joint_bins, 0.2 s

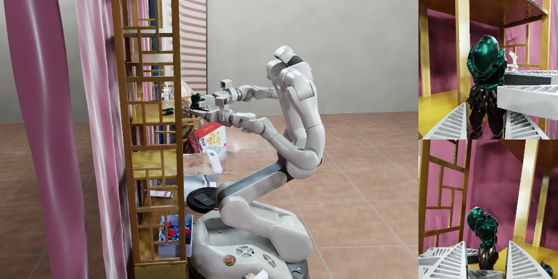R joints -134 -29 34 -158 36 -4 18, 396 -147 696, 84 54 0, 54 -83 11, 56. L joints 87 26 32 -150 -13 30 1, 427 -132 657, 72 -70 0, -70 -72 0, 51. Camera 539 1724 1172, -10 -93 -34, -99 10 0

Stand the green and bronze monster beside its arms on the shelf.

137 122 124 130 128 123 124 123 128 128 128 128 128 128 128 22
